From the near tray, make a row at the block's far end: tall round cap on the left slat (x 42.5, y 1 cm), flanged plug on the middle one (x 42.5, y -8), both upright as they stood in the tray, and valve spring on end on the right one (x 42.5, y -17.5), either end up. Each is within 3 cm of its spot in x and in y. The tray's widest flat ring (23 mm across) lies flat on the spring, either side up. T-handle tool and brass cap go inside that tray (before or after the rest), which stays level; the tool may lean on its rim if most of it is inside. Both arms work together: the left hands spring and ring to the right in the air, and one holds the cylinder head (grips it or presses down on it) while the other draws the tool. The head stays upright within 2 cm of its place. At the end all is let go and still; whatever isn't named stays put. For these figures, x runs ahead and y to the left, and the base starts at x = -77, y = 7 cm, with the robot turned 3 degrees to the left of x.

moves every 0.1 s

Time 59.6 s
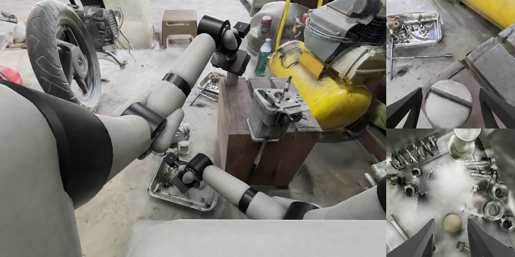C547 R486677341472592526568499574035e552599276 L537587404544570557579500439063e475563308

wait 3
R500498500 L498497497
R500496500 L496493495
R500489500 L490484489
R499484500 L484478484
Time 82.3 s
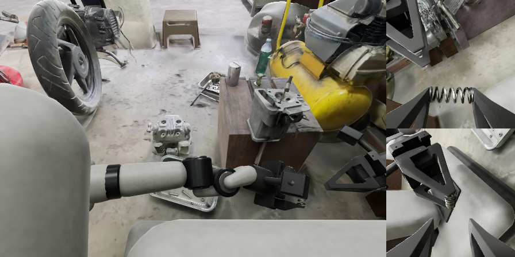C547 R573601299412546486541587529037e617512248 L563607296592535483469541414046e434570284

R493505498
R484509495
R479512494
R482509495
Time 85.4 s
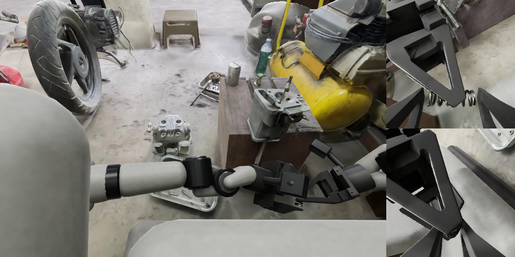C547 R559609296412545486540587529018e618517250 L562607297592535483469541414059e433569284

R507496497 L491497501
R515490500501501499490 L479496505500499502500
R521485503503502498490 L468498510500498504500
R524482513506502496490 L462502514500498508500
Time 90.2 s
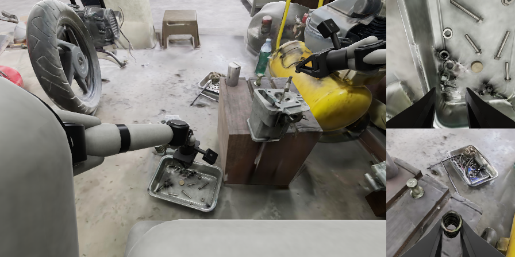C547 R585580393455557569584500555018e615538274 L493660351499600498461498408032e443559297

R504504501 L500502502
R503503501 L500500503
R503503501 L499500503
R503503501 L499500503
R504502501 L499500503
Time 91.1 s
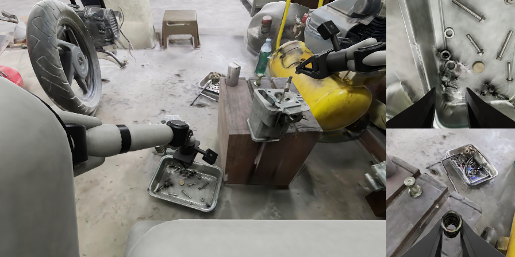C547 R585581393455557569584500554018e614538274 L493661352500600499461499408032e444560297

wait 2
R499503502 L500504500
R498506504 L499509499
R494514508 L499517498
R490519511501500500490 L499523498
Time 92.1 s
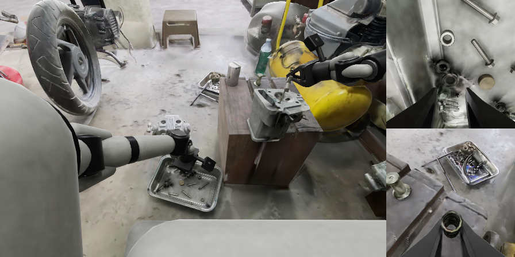C547 R583592399457557570585499553018e611546279 L492673352499600499461499408032e448567297

R494508503 L501509499
R495507502 L501509500
R497509502 L501509500
R497509501 L501508499
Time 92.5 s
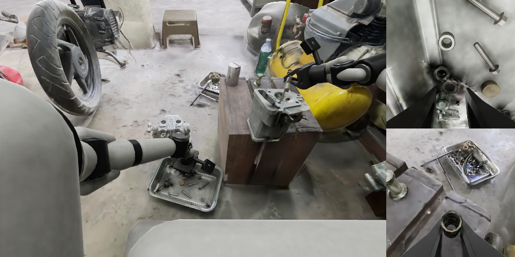C547 R582595400457557570585499553018e610548280 L492676352499600499461499408032e450569297

R496507501 L501506500
R496506501 L501507500
R497506500 L501507499
R497504500 L501505499
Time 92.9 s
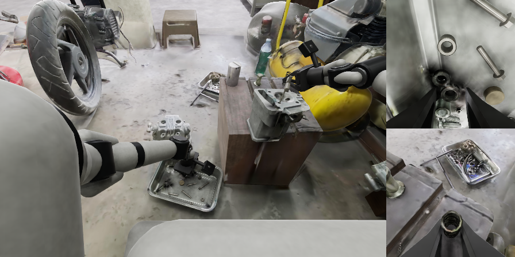C547 R582597400457557570585499553018e609549281 L492679352500600499460499408032e452570297

R498502499
R498500500500500501523 L500500501500500501480
R498500500500500501523 L500500500500500501480
R497500499500499501518 L500500499500500501489
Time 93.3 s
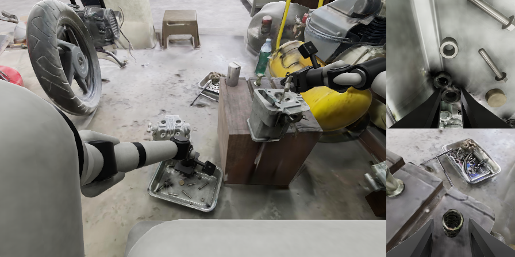C547 R582597400457557570585499553038e609549281 L493679352500600500460499408021e452571297

R497499500 L499500498500500500492
R498499500 L499499499500500500492
L500499500500500500492
hold
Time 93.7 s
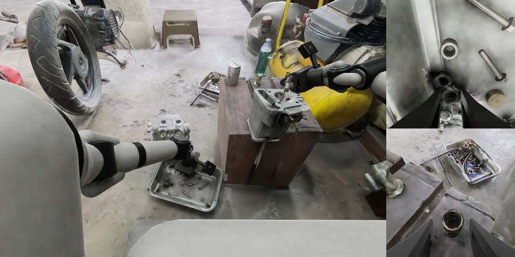C547 R582597400457557570585499553039e609549281 L493679352500600500460500408021e452571297

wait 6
R501496497 L499498499
R503493495 L500496499
R507485488 L500487498500499498490
R508477482 L500478498500498495490
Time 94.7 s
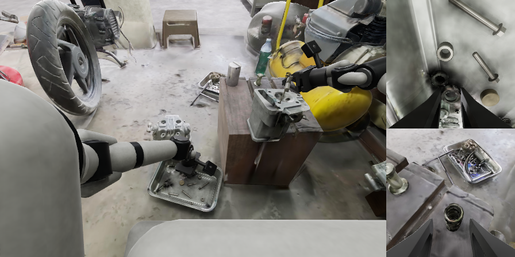C547 R583595397456556570585500553039e611547278 L494676350502600499460500408021e449569296

R511474474498499503500 L499467497501497490490
R514475468496499505500 L496462495502496488490
R514483463494498508500 L497463492502495487490
R511487462494498510500 L498467489502495486490
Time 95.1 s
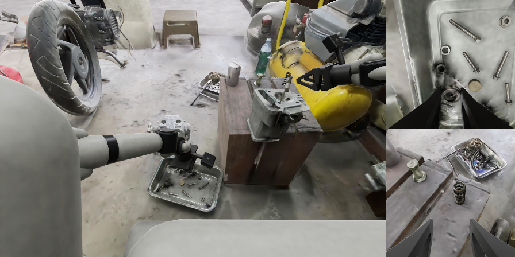C547 R588587385450555567584512553039e617537269 L495662347520598501466508406021e437562292

R507492470495498509500 L500475491502496488490
R506494469495497510500 L502478488501497489490
R505493465494497512500 L508474485502497487490
R505496465493497510500 L510475485502497487490
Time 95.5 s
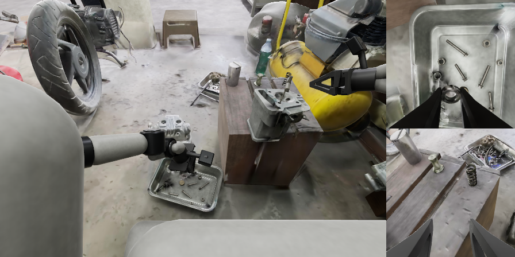C547 R591584373440551562579528554039e619528260 L498652341535593504471515405021e427556286

R506495466493497510500 L507477484502496488490
R503492464494497513500 L508477481501496486490
R503495467494497511500 L509478482501497487490
R500497467493497511500 L508479483501496488490
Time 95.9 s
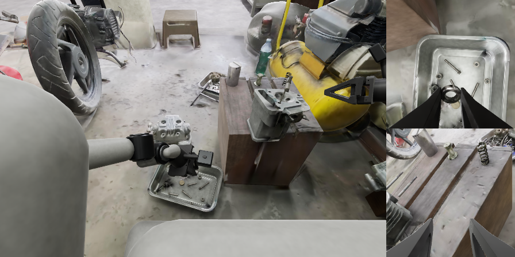C547 R594582361431546556572544553039e619519254 L501643334551586507479520404021e421552280

R493495465493497513500 L512475482502496486490
R492497469494498511500 L511478484502497488490
R488498471495497511500 L511480485501497488490
R481498468494497513500 L516477485501496486490
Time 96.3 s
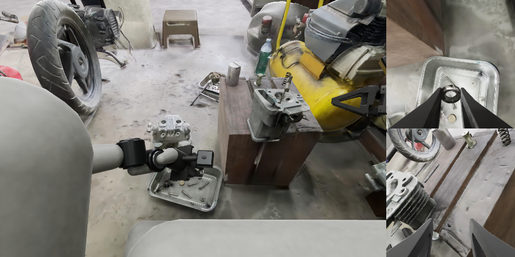C547 R591582349422538550562560551039e618514250 L506634328564576512487526404021e417549275

R481500470494497511500 L517478486501497487490
R481499471494497511500 L517479487501497488490
R479497470495497513500 L519477488501497487490
R479498471495497512500 L520478489500497487490
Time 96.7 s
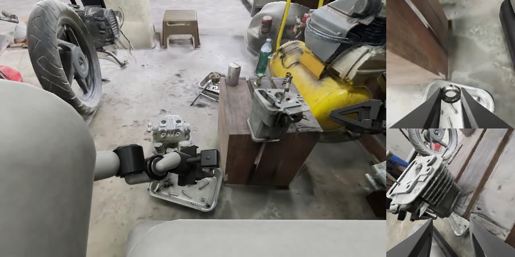C547 R585583337415529545550573547039e616510247 L514625323576563516496529404021e415548272

R479500471494497512500 L520478489501497487490
R478499470494498513500 L521476489501496486490
R479499472494498512500 L520478488501497487490
R480501470493497512500 L519478489501497487490
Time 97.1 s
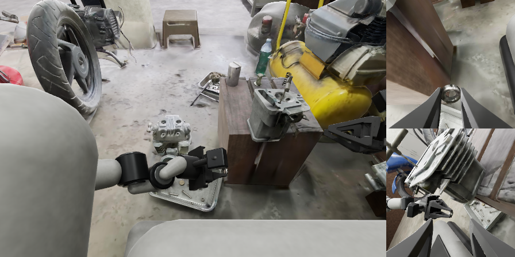C547 R578585326411519541536583542039e615508246 L522616318585549520505530405021e414550270

R479499469494497514500 L520476489501496486490
R479498472495498513500 L520477489501497487490
R479501470493498513500 L521477489501497487490
R479498470494497513500 L522475489501497486490
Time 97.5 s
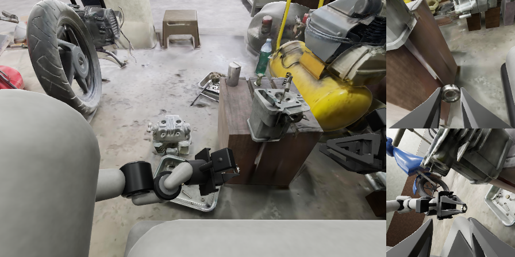C547 R571585315407506537520591536039e615508245 L528608314591534525515530406021e415553269

R481498473494498512500 L522476488501498486490
R480503474494498512500 L522475489502497486490
R480503477495498512500 L521476489502497486490
R481504479495497511500 L521475488501498487490
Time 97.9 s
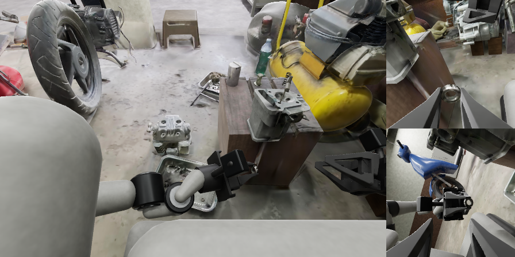C547 R566588306407496536507596528039e615509245 L536599310594518529523528407021e416558268

R486501487498498507500 L512485494501499492490e505507504
R486500493499498506500 L511487495501499493490e505506505
R485499495499498505500 L510487497502498493490
R484500494498498506500 L510488497502498494490
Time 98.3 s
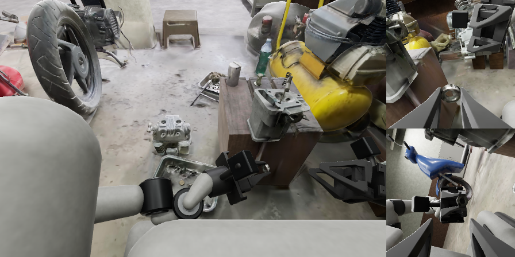C547 R563589304407491535501596526039e616512246 L541594307595509531528526408021e418561269

R486500494498498505500 L508490496501499495490
R488500495498499504500 L507492497501499495490
R489498496499499503500 L506492498501499496490
R489498498 L506492497500499496490
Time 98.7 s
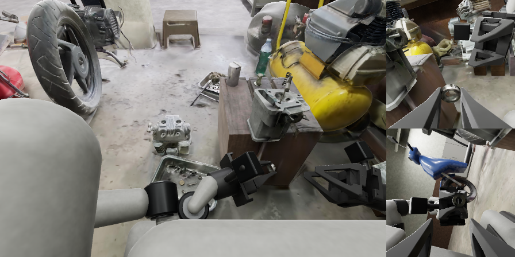C547 R560590302407488535497597524039e616514246 L543592306595504532530525408021e419564269

R488497500 L506492497501499496490
R487497501 L506492497501499495490
R489497501 L505494498501500496490
R492497500 L503496499
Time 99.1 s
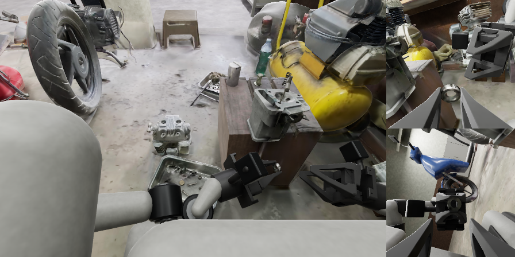C547 R558590303407487534496597525039e617515247 L544590305594501533532524408021e420566269

R494497499 L501497500e500505496
R494498499 L501498500e500505496
R494498499
R497498500
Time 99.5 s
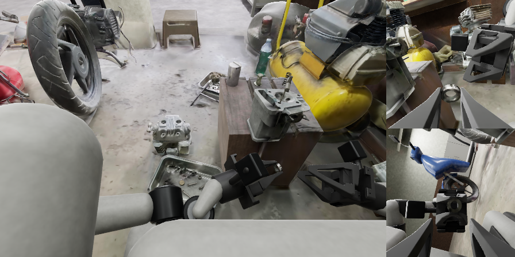C547 R557589303407487534495597525039e617515247 L545589305594499533532524408021e420567268

R498499500
hold
hold
hold
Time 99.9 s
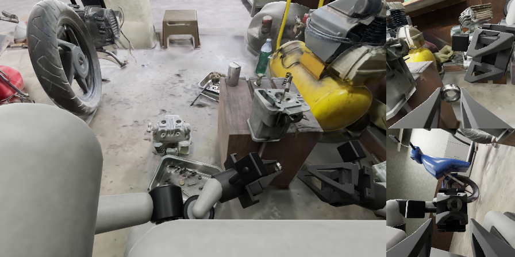C547 R556589302407487534495597524039e617515247 L545589305594499533532524409021e420567268

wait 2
R496500501
R493500502
R485499504
R481499505
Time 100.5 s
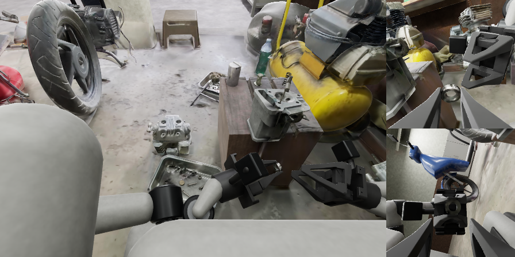C547 R552590303407488533496597524039e617516247 L545589305594499533532524409021e420567268

R484498505
R488499505
R490500505
R489499504
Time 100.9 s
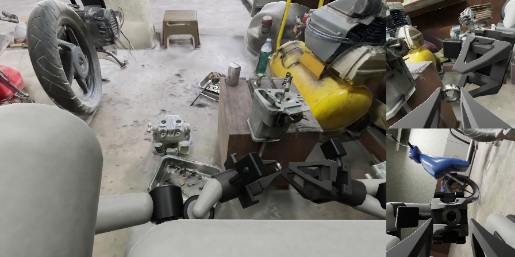C547 R547590304407487533495597524039e618518248 L545589305594499533532524409021e420567268

R491499503
R493500503
R495499503
R495499503
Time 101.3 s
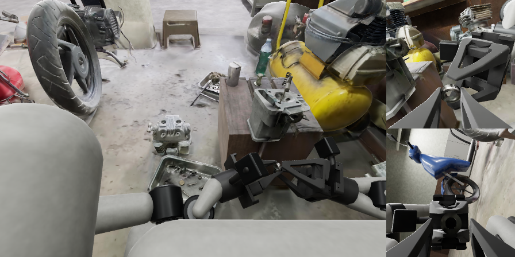C547 R544590305407487533495597524039e618519248 L545589305594499533532524409021e420567268

R494500503
R495499503
R498499502500500501474
R500500501500500501474
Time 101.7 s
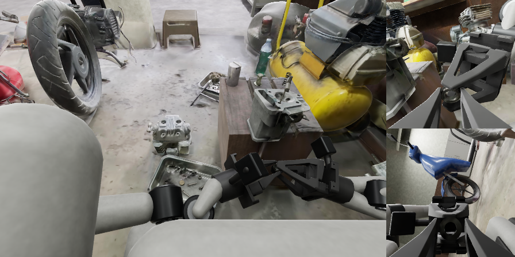C547 R542589306407487533495597524025e618520248 L545589305594499533532524409021e420567268

R501500501500500501485
R501500501500500500493
R501500502500500500493
R501500501500500500493
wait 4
L500500500499500500514
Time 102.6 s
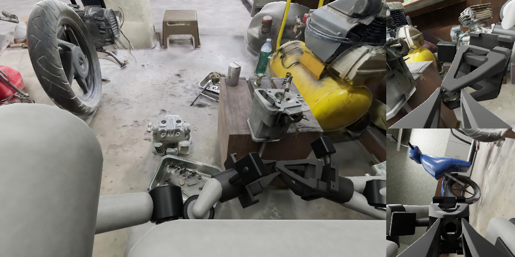C547 R542589306407486533495597524021e618520248 L545589305594499533532525409022e420567268

L500500500499500500514
L500500500500500500511
hold
hold
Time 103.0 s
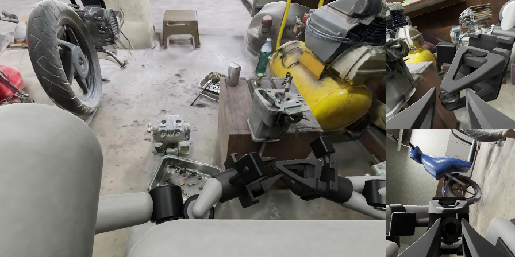C547 R542589306407486533494597524021e618520249 L545589305594499533532525409033e420567268

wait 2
R506501499 L496500499
R511501499 L493500497
R522501502501500498490 L485500497
R533503506502501494490 L480500497499501500500
R538502514503501490490 L478501503498502501500
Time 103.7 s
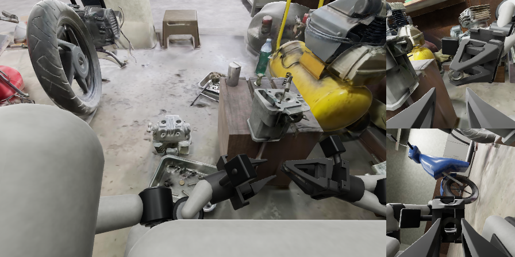C547 R549590307406489533498597525021e618518248 L539590304595499532531523408033e417563266

R535498520504500488490 L478500509497503502500
R529496520504500490490 L482498511498502501500
R527496521504501489490 L484499517497503501540
R528497524504501486490 L485500521496505501540
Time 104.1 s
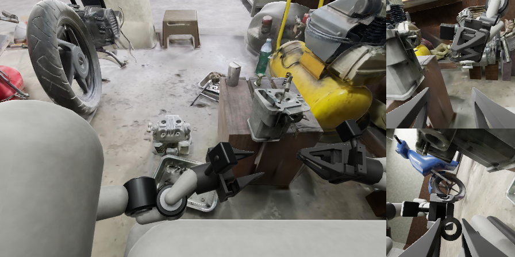C547 R559588314405500532510595530021e617514247 L533589309596501527526518405056e414556266

R529496527505501485490 L483501525497504503540
R529496527505501485490 L484501523496504503524
R528498526504501485490 L485498525495505502513e500482508
R527497527505501486490 L485498525496505502500e501484509
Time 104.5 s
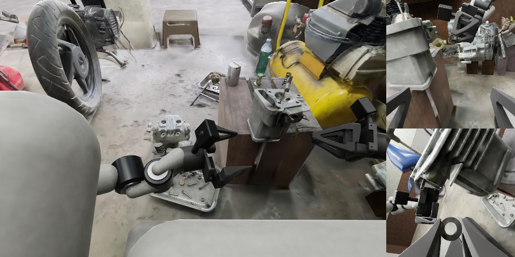C547 R570585325407516534528589536021e616512247 L527589318598507520519512403088e413550268

R526497527505500485490 L489493523497505502500
R525498528504500485490 L493489521496505501500
R524497528505500486490 L493489522496504501500
R524497529505501486490 L497485519496504502500
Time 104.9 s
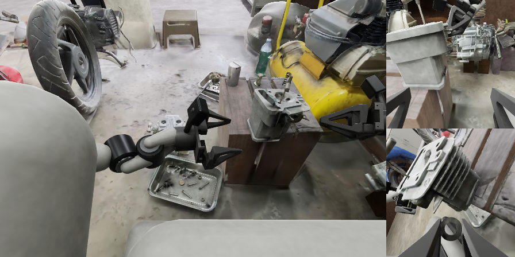C547 R579584336412531535544580541021e617512249 L524586326599509513512506401089e413545270

R524499529504501485490 L500481517496505502500
R524498529505501486490 L502477517497505501500
R524497530505500486490 L502477517496505502500
R525499530505501485490 L503477516495505502500
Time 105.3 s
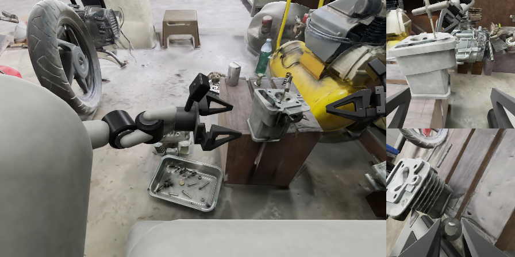C547 R587583347419545538558567546021e618516252 L525578332599512505505499400089e414541273

R523497530505501486490 L503476516497505502500
R518496531505501486490 L504475516496505502500
R515495535505501485490 L504473518495506502500
R509495530505500488490 L504475516496505501500
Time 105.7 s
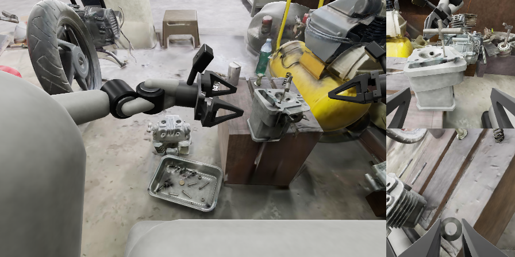C547 R593581359429557541570552550021e619521257 L526568338599514497498493400089e416537278

R502494531505501488490 L504477514496505501500
R498495534505501485490 L505476514495505501500
R494492533505500487490 L504476516496504501500
R492489533506501488490 L505475514497505501500
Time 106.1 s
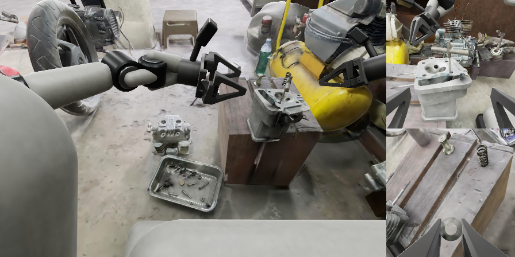C547 R592579370440566545578535552021e618527265 L527560343598516489492486401089e420535282

R492492534505502487490 L505478513496506501500
R489492534505501487490 L506477514496505501500
R488491534506500488490 L510484510497506501500
R490492532505500488490 L512491506498507501500e513507516
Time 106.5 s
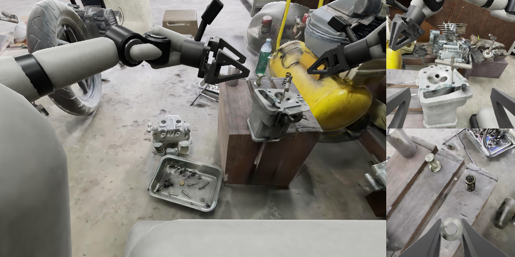C547 R587576383452572549582518554021e614532274 L530553348597517481484481403089e424534288

R493495527504501490490 L512495504498506500500e512508514
R494496521503501492490 L509497503499504500500
R497502515502501494490 L509504501499504501500
R500504513502501494490 L510507499500505501500
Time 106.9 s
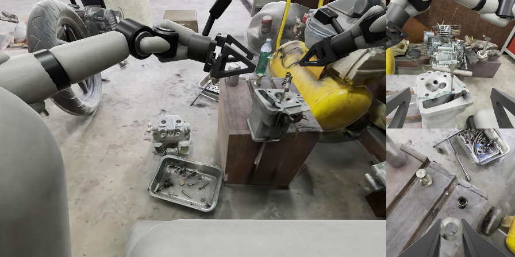C547 R584575390459575553583507555021e610534281 L533552349595516474478479405089e428536292

R500504512502501495490 L511506498500505500500
R500504510501502496490 L509506499500504501500
R501503509501502496490 L507507499500503501500
R503503506501501497490 L504506499
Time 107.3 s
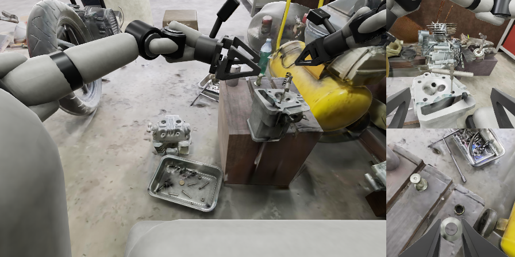C547 R583576393463575554584503554021e608535283 L536553348594516470473480406089e431538295

R504504504 L504505499499502500500
R505507503500502498490 L505506499
R504510503 L507507499500502501500
R503508502 L504506499
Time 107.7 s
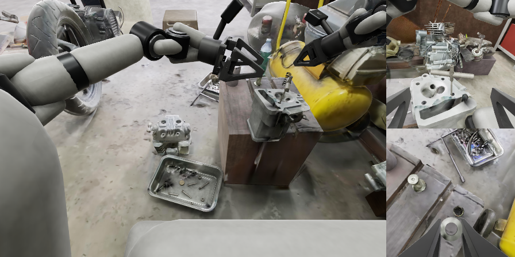C547 R583577394464576554584502554021e608535284 L538554348593516468471480406089e432539296

R505504501 L502504500
R506502502 L500502500
R506502501 L500503500
R506502501 L500503500
R506502501 L500503500
R505502501 L500502500
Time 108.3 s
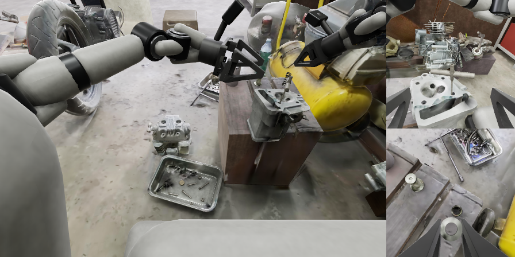C547 R583578394465576555585501553021e608536284 L538555348593516468471480406089e432539296

R503501501
hold
hold
hold
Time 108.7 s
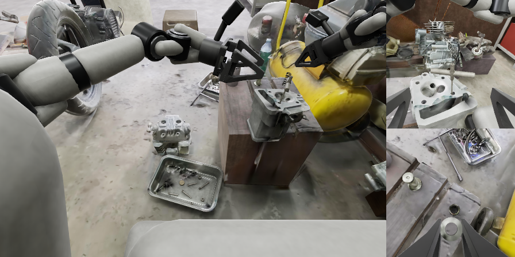C547 R584578394465576555585501553021e608536284 L538555348593516468471479407089e433539296

hold
R498504503
R497507506
R495513509
R493516512
